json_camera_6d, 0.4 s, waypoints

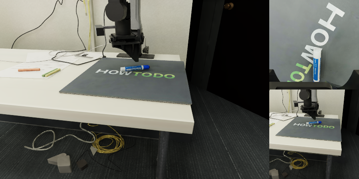R 2 -129 676, 1 89 46, -26 -44 86, 50. Camera 253, -1 -89 -45
{"arm": {"position": [0.002, -0.129, 0.676], "rotation": [-0.966, 0.130, -0.222, -0.257, -0.438, 0.862], "gripper": 0.050}}

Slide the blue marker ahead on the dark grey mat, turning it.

{"arm": {"position": [0.003, -0.164, 0.667], "rotation": [-0.966, 0.133, -0.221, -0.257, -0.454, 0.853], "gripper": 0.050}}
